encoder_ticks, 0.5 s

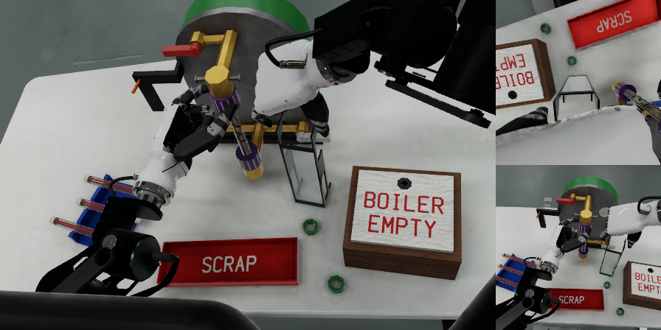R joints 100 -42 -13 89 -112 2 31, 406 -109 196, -11 3 -99, 25 97 0, 67, tips -43 109 191, -40 191 203, -49 122 151, -69 128 142, -89 134 133. L joints -14 -6 -47 -94 72 35 1, 441 -9 224, 51 -76 41, 85 53 -7, 36, tips 37 93 198, 40 163 210, 44 111 154, 66 116 149, 87 119 142. Camera 6 -209 714, 53 25 -81, 13 -97 -22
3188,1567,1898,3058,770,2076,2396,67,-43,109,191,-40,191,203,-49,122,151,-69,128,142,-89,134,133,1891,1976,1514,979,2867,2442,2062,36,37,93,198,40,163,210,44,111,154,66,116,149,87,119,142

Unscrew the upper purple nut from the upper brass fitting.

3200,1578,1857,3064,783,2050,2374,72,-43,109,191,-40,190,203,-49,122,151,-69,128,142,-89,134,133,1891,1976,1514,979,2867,2442,2062,22,37,92,198,40,163,210,44,111,154,66,116,149,87,119,142
